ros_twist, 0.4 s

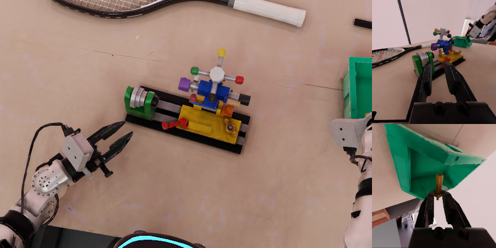R 426 -338 89, 63 -29 -72, 75 46 48, 15. L 281 145 93, 77 -64 3, -64 -77 1, 23. Camera 81 -19 936, 27 6 -96, 22 -98 0

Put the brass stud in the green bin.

right_twist: {linear: {x: -0.003, y: 0.002, z: -0.008}, angular: {x: -0.44, y: 0.02, z: 0.57}}
right_gripper: {position: 0.000}
left_twist: {linear: {x: 0.000, y: 0.000, z: 0.000}, angular: {x: 0.00, y: 0.00, z: 0.00}}
left_gripper: {position: 0.023}
